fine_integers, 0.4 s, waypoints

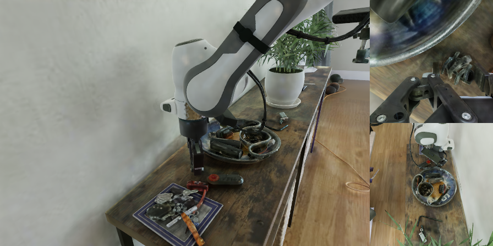R 671 -9 23, 0 -1 -100, -67 74 -1, 49. Camera 370 433 421, 54 -72 -43, -82 -57 -7
67116,-897,2271,11360,-29279,169,4864

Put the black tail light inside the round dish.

66433,-778,4971,11245,-29244,114,4849
